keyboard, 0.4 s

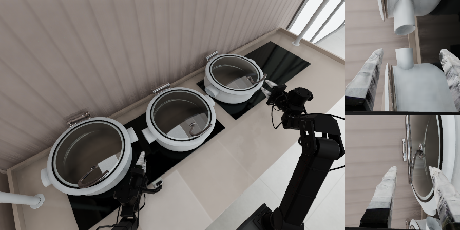R 471 596 552, -22 17 96, 5 99 -17, 43. L -123 683 210, 15 15 98, -2 99 -15, 70. Camera 768, 0 84 54, 100 0 0

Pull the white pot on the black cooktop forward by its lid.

R> a5 f5 w26 i2 x1
